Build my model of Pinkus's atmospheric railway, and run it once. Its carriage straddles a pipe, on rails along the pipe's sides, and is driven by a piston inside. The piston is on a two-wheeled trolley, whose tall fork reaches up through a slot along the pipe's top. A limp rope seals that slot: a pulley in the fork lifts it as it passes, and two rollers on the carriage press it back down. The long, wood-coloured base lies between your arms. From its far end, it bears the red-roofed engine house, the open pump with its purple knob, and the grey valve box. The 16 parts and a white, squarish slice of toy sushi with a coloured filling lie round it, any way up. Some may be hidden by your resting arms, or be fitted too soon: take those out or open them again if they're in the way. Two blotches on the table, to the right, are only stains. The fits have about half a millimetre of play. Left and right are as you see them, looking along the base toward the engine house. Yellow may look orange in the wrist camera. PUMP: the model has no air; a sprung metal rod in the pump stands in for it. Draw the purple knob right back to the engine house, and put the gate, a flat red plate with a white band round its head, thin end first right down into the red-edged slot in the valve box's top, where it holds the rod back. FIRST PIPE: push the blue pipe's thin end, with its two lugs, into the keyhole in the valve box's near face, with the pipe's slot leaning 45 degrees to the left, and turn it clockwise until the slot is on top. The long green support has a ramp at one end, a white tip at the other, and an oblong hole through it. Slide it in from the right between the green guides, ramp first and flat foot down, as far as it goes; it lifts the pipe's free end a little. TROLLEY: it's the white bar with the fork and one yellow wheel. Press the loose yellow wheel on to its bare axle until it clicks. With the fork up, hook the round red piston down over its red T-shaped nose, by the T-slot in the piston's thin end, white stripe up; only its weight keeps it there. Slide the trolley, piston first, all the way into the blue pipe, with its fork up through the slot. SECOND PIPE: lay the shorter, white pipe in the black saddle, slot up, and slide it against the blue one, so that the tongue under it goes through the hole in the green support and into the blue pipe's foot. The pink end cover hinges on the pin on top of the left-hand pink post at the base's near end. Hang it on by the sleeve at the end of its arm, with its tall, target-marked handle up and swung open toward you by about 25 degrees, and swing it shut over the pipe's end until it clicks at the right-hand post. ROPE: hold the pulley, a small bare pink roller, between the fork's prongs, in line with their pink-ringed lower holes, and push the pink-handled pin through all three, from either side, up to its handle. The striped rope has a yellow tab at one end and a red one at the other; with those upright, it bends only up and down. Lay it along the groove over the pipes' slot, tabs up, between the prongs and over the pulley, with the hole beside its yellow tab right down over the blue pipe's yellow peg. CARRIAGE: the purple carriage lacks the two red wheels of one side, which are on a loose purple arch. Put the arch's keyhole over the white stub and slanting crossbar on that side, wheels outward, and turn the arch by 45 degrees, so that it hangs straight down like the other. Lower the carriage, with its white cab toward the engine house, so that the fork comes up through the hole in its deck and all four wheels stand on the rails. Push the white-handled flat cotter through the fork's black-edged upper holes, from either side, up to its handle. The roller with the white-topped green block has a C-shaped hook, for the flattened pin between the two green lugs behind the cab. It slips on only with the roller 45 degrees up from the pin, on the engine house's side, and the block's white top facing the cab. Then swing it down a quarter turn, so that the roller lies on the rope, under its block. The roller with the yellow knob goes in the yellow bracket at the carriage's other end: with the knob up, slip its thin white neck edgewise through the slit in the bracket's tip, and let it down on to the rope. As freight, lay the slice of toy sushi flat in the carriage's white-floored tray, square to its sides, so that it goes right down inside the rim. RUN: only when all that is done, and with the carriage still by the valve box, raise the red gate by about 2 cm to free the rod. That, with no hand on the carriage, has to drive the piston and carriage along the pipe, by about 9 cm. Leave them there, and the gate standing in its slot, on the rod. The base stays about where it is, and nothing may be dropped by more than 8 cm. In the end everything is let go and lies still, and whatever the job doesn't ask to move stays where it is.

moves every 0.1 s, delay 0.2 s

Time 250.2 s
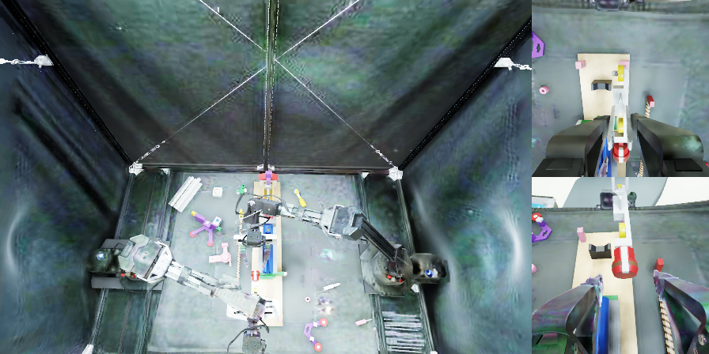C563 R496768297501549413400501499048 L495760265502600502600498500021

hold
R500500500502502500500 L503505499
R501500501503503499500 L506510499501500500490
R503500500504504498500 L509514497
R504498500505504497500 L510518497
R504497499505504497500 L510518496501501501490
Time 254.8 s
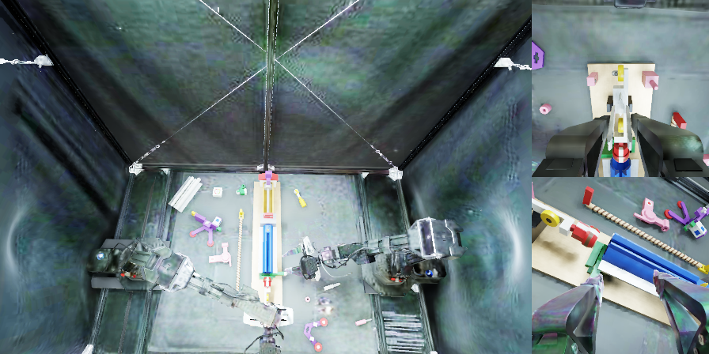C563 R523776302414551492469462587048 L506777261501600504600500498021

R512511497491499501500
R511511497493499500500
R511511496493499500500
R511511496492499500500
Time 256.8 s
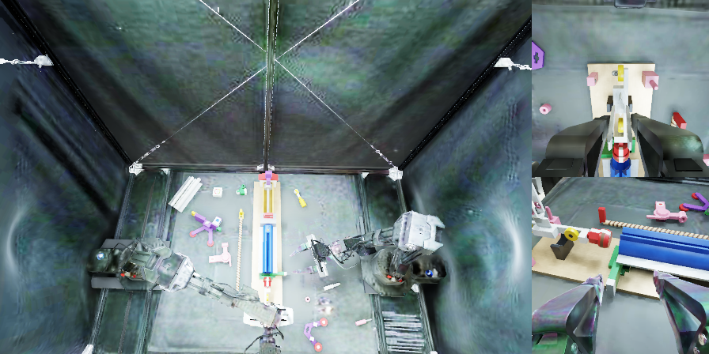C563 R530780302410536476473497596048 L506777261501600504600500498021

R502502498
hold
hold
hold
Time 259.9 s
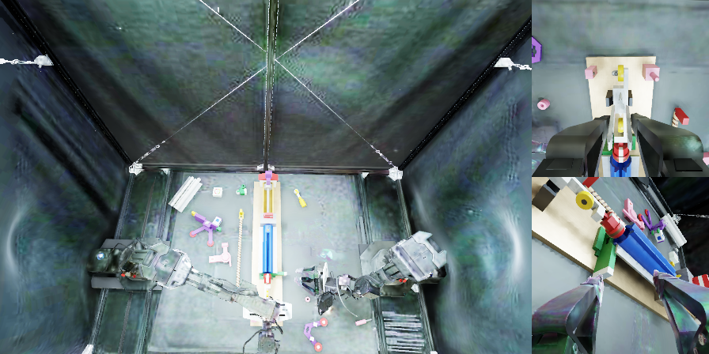C563 R534781291408534521486423562048 L505777265501600504600499498021

R495497497
R496497497
R497498498
R498498498
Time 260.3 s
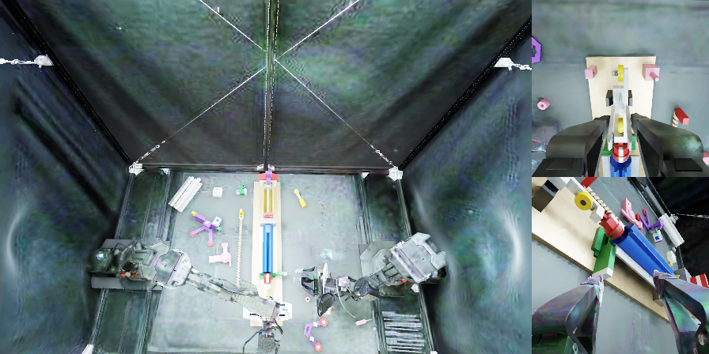C563 R533781291408533522487422562048 L505777265501600504600499498021

R499499498
hold
hold
hold
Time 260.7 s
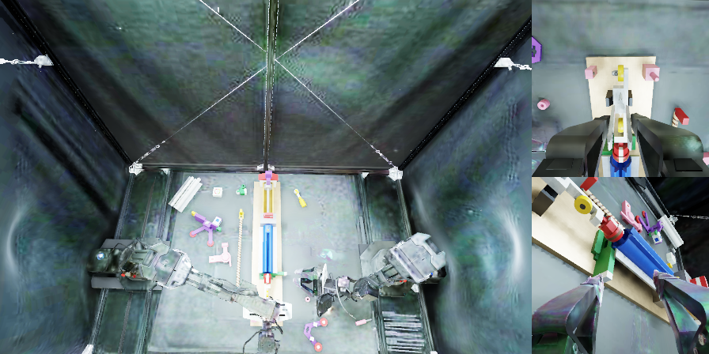C563 R532780290408532522488422562048 L505777265501600504600499498021

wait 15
L501499500499500499490
L502497500499499498490
L502497500
L502497501
L501499501
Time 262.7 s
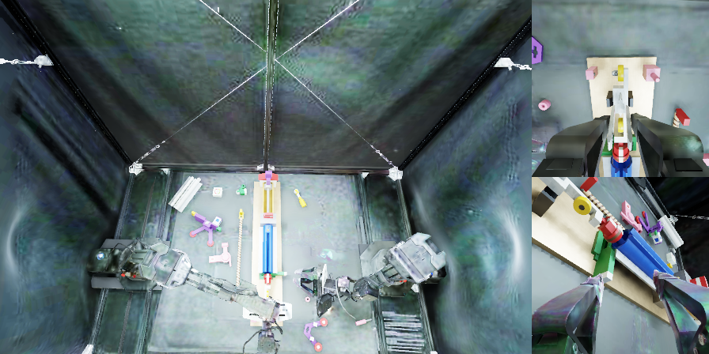C563 R532780290408532522488423562048 L506777264502600503600498497021

L501499501
L501499501
L501498501
L501498501
L501498501
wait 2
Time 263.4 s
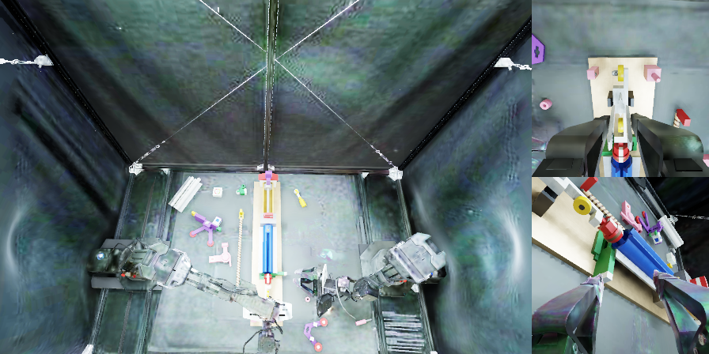C563 R532780290408532522488423562048 L506777265503600503600497498021

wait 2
L500499501
L499499500
L499500502
L499500505
L499502508
L499502510
L499503510
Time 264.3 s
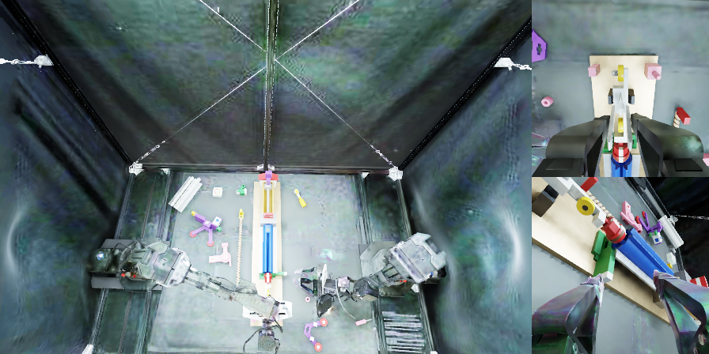C563 R532780290408532522488423562048 L506776266504600503600496499021

L500502509
L499503507
L499502505
L499501503
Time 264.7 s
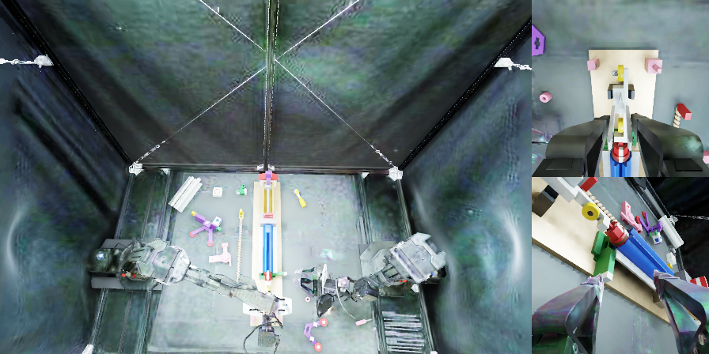C563 R532780290408532522488423562048 L506777268503600502600497499021

hold
hold
L500501507
L500502512500501501490
L500502517
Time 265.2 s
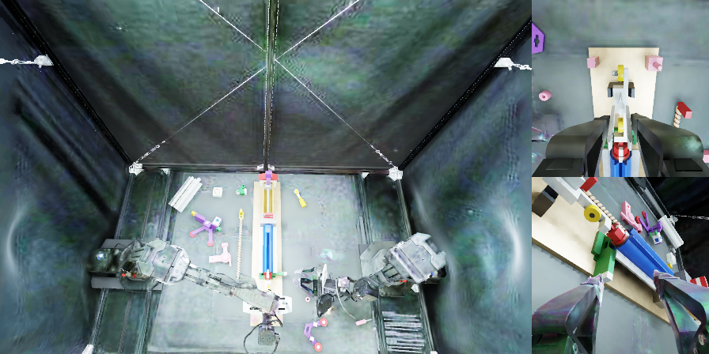C563 R532780290408532522488423562048 L506777269503600502600497499021

L500502518
L500503518
L499503517
L499502519
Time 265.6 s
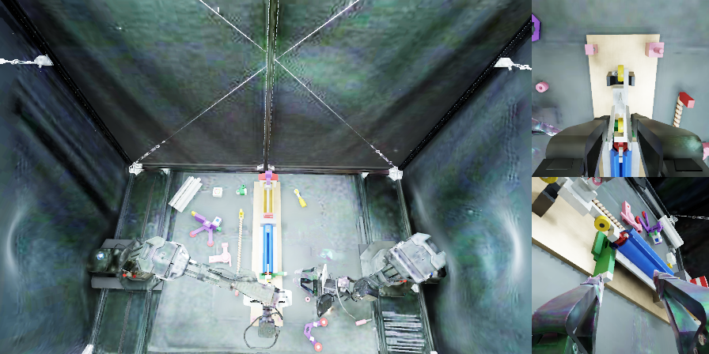C563 R532780290408532522488423562048 L506777274503600503600497498021

L499503522
L499503515
L499502514
L499503512
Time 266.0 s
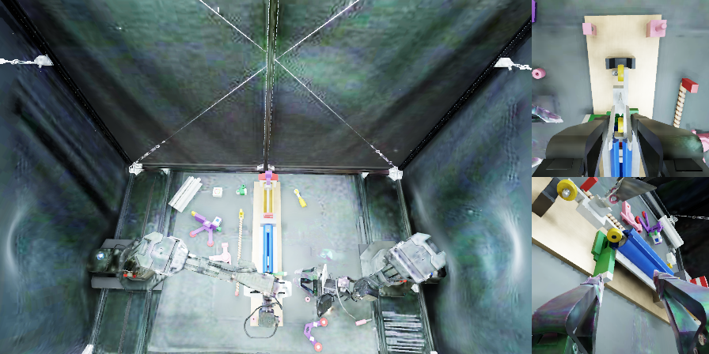C563 R532780290408532522488423562048 L506777281503600503600497498021

L499502513500500501490
L499502509
L499503508
L499503506
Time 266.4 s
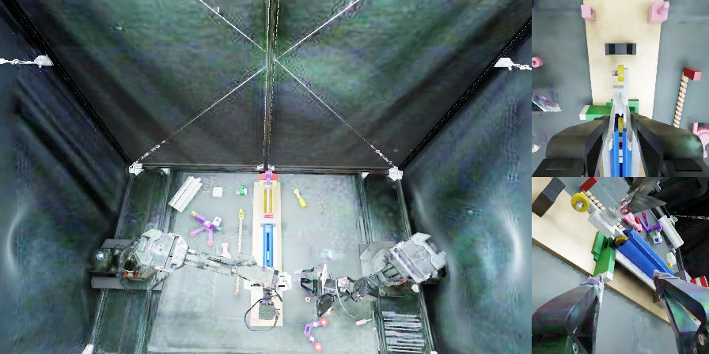C563 R532780290408532522488423562048 L506777286503600503600497499021

L499502508
L499502508
L499502508
L499503507
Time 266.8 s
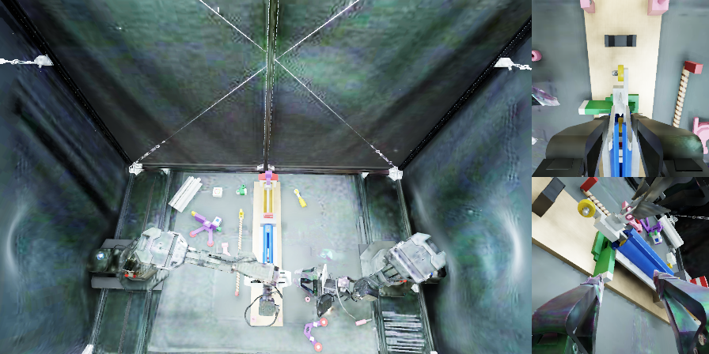C563 R532780290408532522488423562048 L506777288503600503600497498021

L500503505
L499502502
L499503499
L499503499
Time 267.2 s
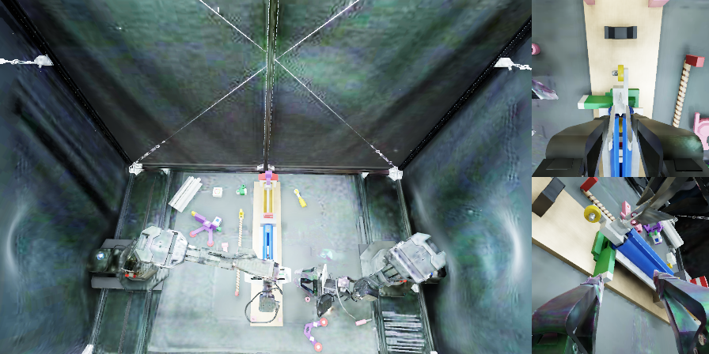C563 R532780290408532522488423562048 L506777291503600503600497499021

L499503499
L499503499
L500502499
L500502499
L500502499
L499502499
L500502499
L500502499
hold
L499502499
L500502498
L500501497
L500501500
L500501503
L500501504
L500502505
L500501506
L500501507
L500501509
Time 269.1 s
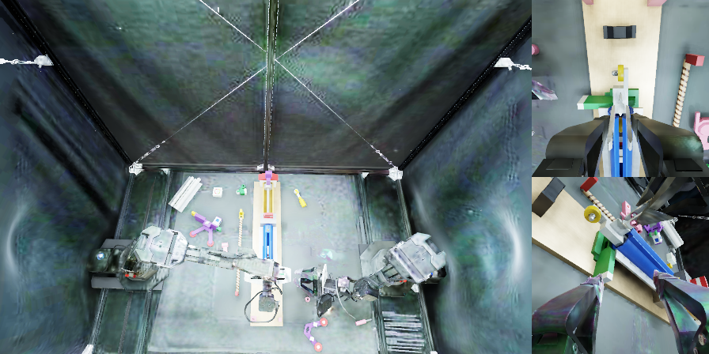C563 R532780290408532522488423562048 L506777291502600503600498498021

L500500509
L500500507
L500500504
L500501504
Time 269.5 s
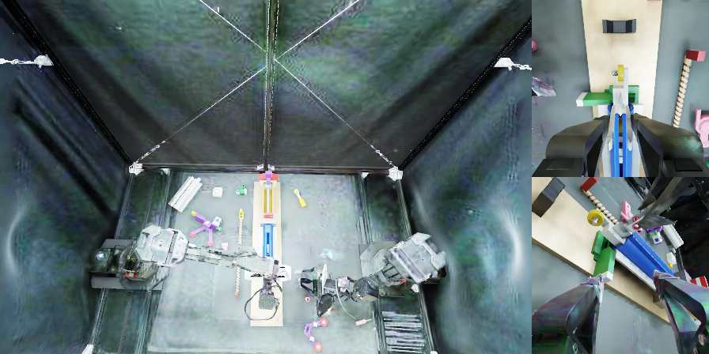C563 R532780290408532522488423562048 L506778293502600503600498498021

L500500503
L500501503
L500500503
L500501503
hold
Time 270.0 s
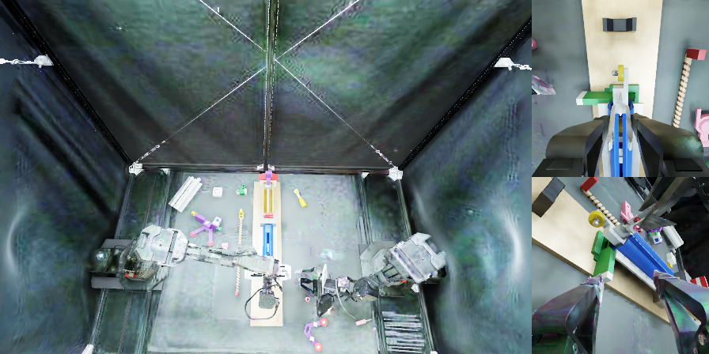C563 R532780290408532522488423562048 L506778293502600503600498498021

hold
hold
hold
hold
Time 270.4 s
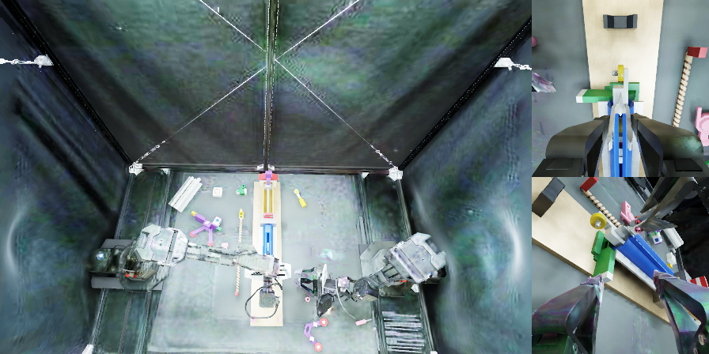C563 R532780290408532522488423562048 L506778294502600503600498499021

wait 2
L500500506
L500500513
L500500519
L500500521
L500499522
L500500521
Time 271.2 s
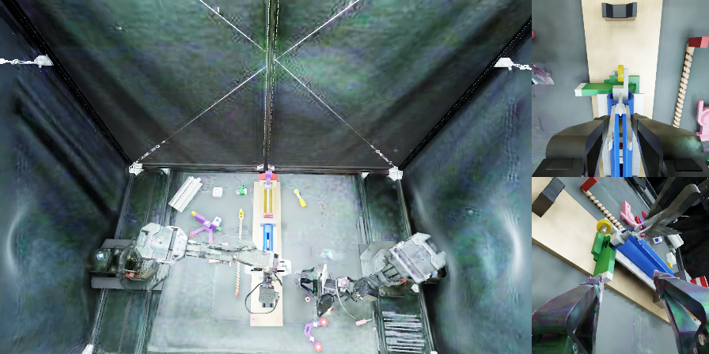C563 R532780290408532522488423562048 L506778298502600503600498498021

L500500513
L499500512
L500499511
L499499513
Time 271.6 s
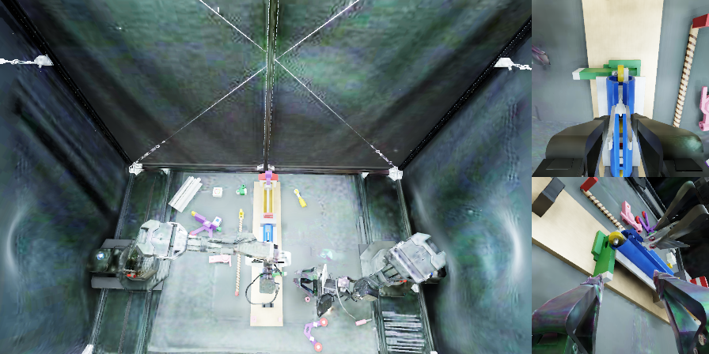C563 R532780290408532522488423562048 L506778304502600503600498498021

L499499511
L500499512
L500499510
L499499510
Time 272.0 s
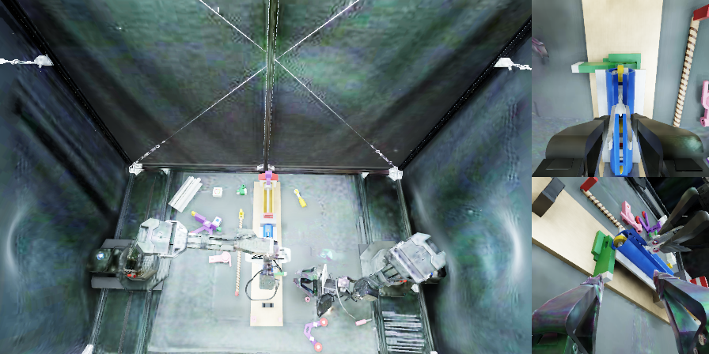C563 R532780290408532522488423562048 L506778307502600502600498498021

L500499511
L500499511
L500499508
L500499505
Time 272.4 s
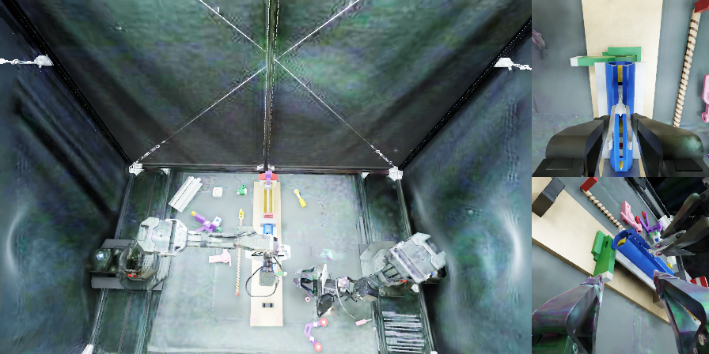C563 R532780290408532522488423562048 L506778310502600502600498498021

L500499504
L500499503
L500499503
L500499502
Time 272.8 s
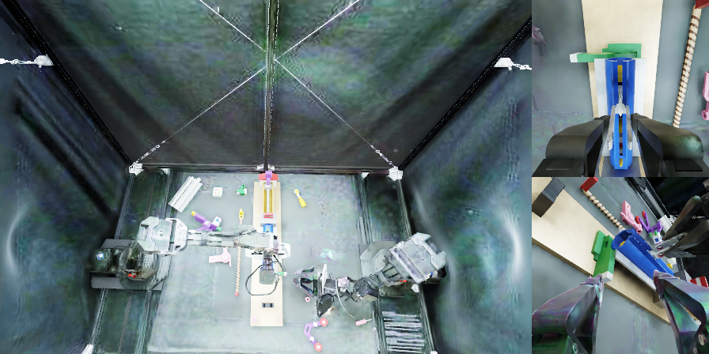C563 R532780290408532522488423562048 L506778311502600502600498498021

L500499502
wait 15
L500500501501500500528
L501499501501500500528
L500500500500500500523
L501500492500502500505
L502500490
L502500491
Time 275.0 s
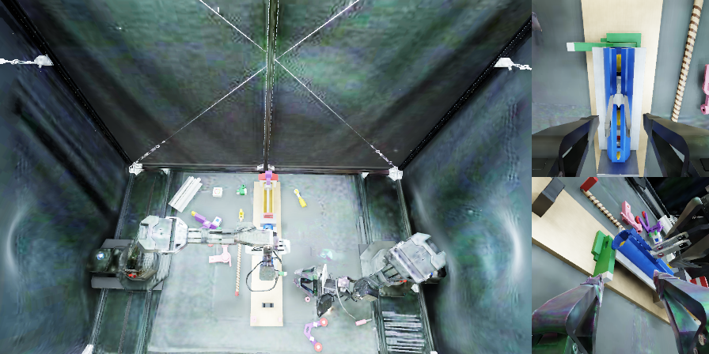C563 R532780290408532522488423562048 L506778314501600504600499500047

L502500492
L501501495
L501501498
L500494500
